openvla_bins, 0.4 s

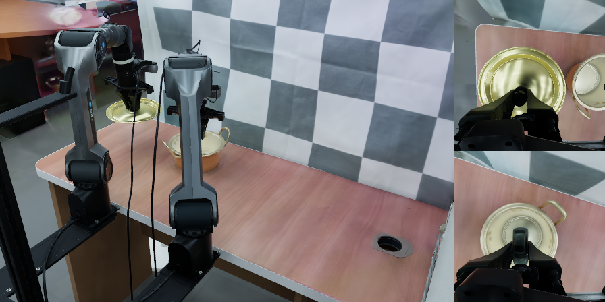R -84 -51 1268, 4 79 62, 96 14 -24, 26. L -285 -138 1332, 5 80 59, 90 22 -38, 22. Camera 666, 1 -88 -48

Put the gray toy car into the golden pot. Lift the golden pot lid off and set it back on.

125 148 144 128 128 128 36 128 128 128 128 128 128 25
